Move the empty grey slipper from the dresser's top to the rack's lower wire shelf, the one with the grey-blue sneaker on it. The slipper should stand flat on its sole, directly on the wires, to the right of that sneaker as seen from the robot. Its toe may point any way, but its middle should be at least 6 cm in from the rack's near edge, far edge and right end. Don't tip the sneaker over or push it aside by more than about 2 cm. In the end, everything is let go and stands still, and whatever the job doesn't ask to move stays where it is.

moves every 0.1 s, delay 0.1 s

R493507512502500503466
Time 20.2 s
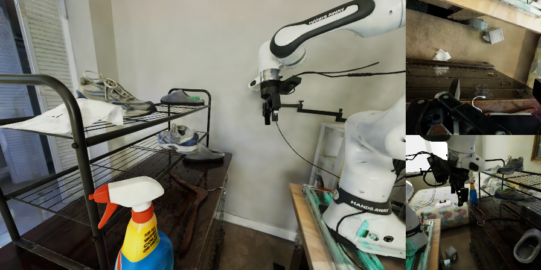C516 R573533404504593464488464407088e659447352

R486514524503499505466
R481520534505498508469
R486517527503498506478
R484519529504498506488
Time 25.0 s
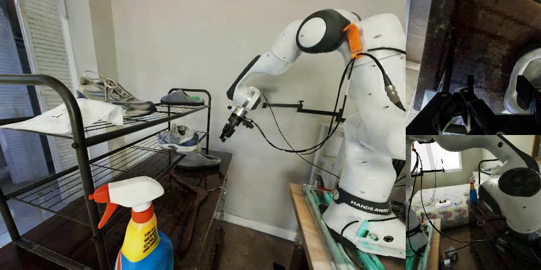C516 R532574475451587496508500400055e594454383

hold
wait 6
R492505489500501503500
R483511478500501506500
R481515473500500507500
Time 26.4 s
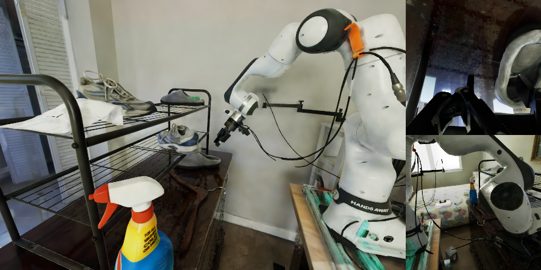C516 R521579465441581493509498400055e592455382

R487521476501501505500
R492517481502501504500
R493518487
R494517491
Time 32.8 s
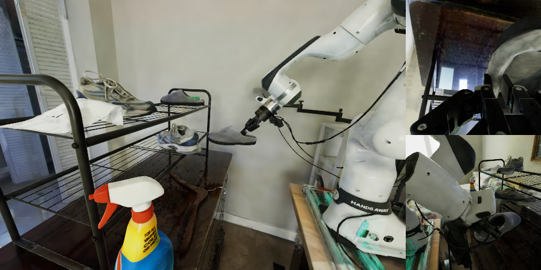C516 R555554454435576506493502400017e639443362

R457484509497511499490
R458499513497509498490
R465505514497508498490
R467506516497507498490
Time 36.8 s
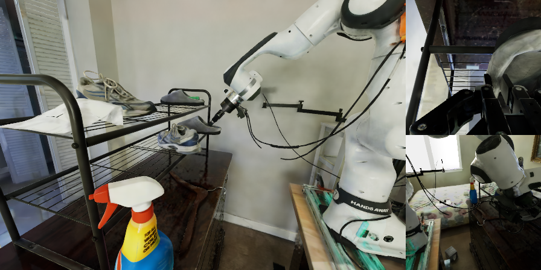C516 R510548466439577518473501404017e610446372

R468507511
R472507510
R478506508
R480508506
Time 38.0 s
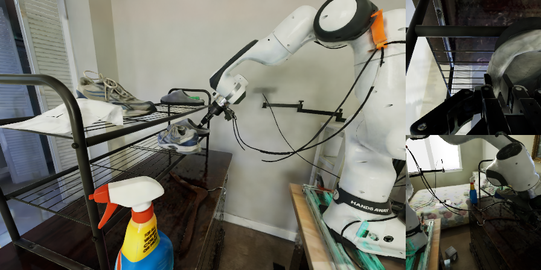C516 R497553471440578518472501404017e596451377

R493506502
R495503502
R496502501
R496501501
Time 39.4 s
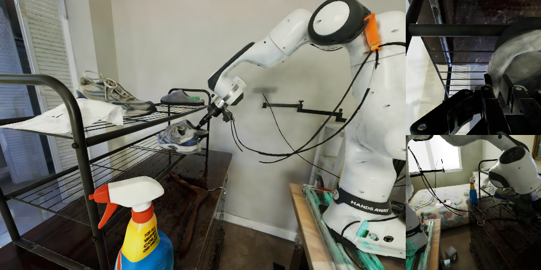C516 R494555471438577517473500404017e594453378

R501497499500500500540
R501497499500500500540
R502499499500500500540
R511491496500500500540
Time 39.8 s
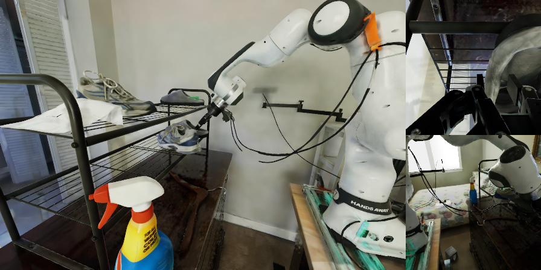C516 R494554472438577517473500404038e594453378

R520483493500500500532
R529476490500500500524
R537473486500500499515
R547473481499500498507
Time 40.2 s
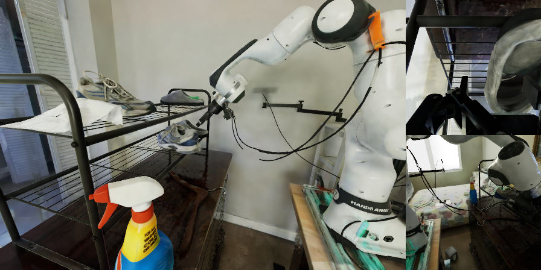C516 R496550473437575518473501404072e597451377

R553473477
R550479476497500498500
R543485476497500499500
R534492478497500499500
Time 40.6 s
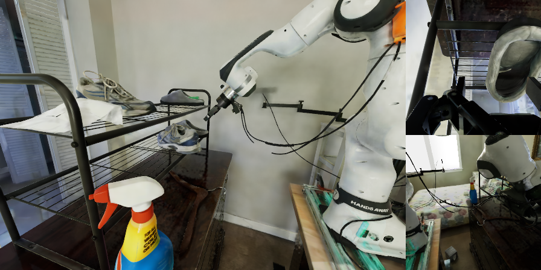C516 R507541471437575519473502404076e608446373

R528497481497500498500
R523500483497500497500
R520501486498500497500
R519501487498501498500
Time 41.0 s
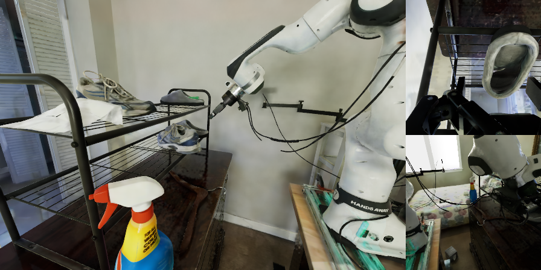C516 R513538468437575518473501404076e616444370

R519501488498501498500
R519500489498501498500
R517501490498501498500
R514502491
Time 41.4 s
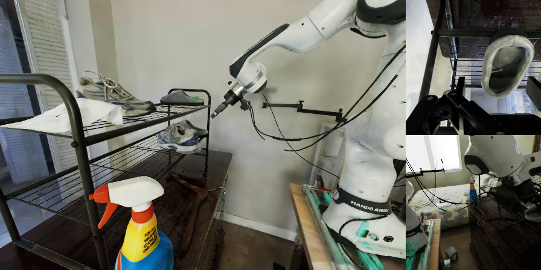C516 R515537467437575518473501404076e618443369

R512504491498501498500
R510505491498501498500
R510506492498501498500
R509505492498501498500
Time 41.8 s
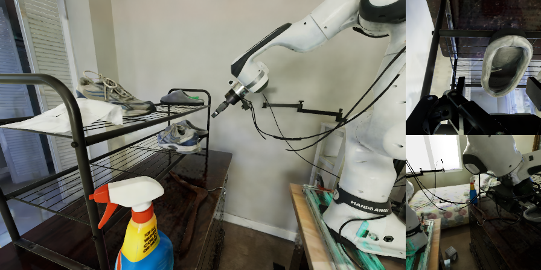C516 R516536467437575518473501404075e620443369

R508504493
R505501495
R502500496
R499500498
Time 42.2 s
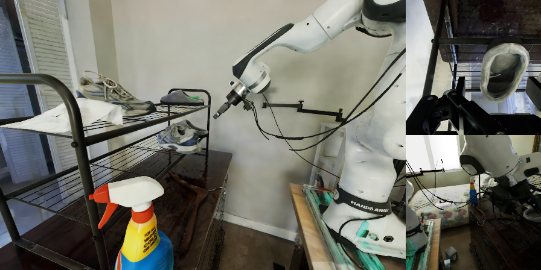C516 R519537465438576518472500404075e621443368

R498500499
hold
R499500502
R499500502
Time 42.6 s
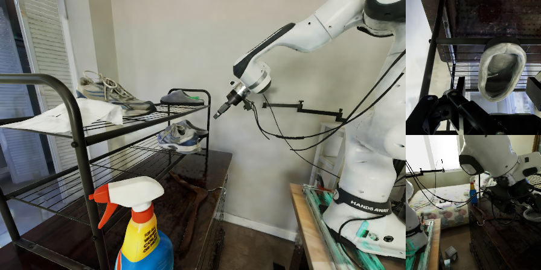C516 R518537464438576517473499404075e622443368

R500500502
R499500502
R499500502
R499500502
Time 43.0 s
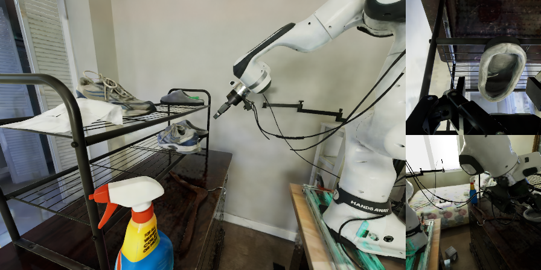C516 R518537464438576517473500404075e622443368

R499500502
R499500502
R499500502
R499500502
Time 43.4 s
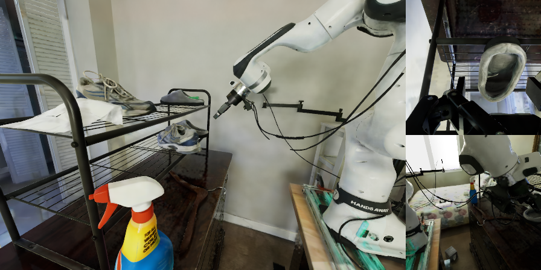C516 R518537464438576517473500404075e622443368

R499500502
R499500502
R499500502
R499501502
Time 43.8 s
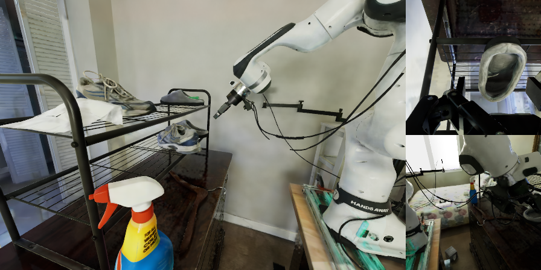C516 R518537464438576517473500404075e622443368

done
